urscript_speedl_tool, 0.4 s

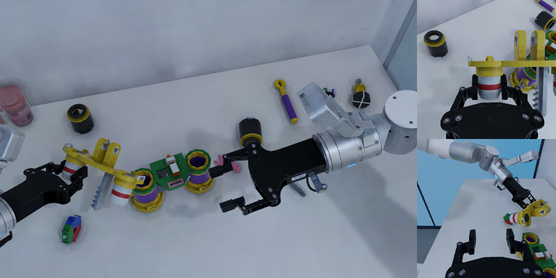R 25 529 262, -94 17 -28, -28 0 96, 46. L -231 637 346, 49 46 75, 87 -15 -47, 30. Camera 744, 0 84 54, 100 0 0

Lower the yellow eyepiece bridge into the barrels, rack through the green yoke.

speedl(in_tool([0.001, -0.001, 0.001, 0.00, 0.00, 0.00]), a=5) # right
rq_move(90) # right
speedl(in_tool([0.025, 0.112, 0.009, -0.43, 0.19, 0.21]), a=5) # left
rq_move(255) # left
